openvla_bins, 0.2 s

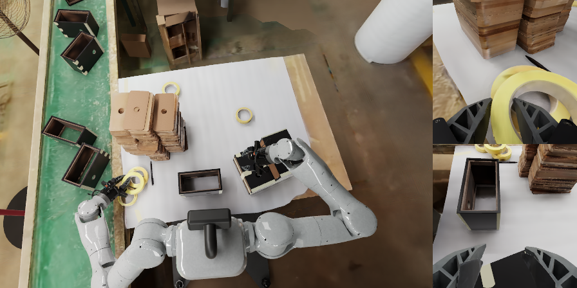R 130 80 1071, -61 22 76, -2 -96 26, 48. L -477 181 1243, 37 -51 78, 89 43 -15, 24. Camera 1278, 0 -32 -95

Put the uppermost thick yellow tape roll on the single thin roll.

128 128 128 128 128 128 152 128 127 124 128 128 128 0
